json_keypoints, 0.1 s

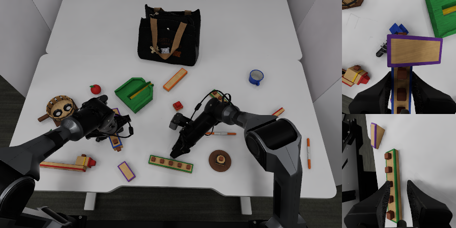R 251 -17 36, -44 59 -67, 73 -19 -65, 30. L 295 200 104, 17 8 -98, 45 -90 0, 31. Camera -3 -9 848, 44 1 -90, 3 -100 0
{"right": {"points": [304.2, -87.6, 117.3, 232.6, -11.9, 52.7, 269.6, -21.6, 19.9]}, "left": {"points": [274.5, 190.2, 221.4, 306.4, 177.1, 103.6, 283.6, 223.0, 103.5]}}

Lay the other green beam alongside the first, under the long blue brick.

{"right": {"points": [321.2, -109.3, 144.7, 255.1, -34.1, 73.7, 293.9, -46.5, 42.9]}, "left": {"points": [274.7, 190.1, 221.3, 299.4, 191.1, 103.5, 290.5, 209.0, 103.5]}}
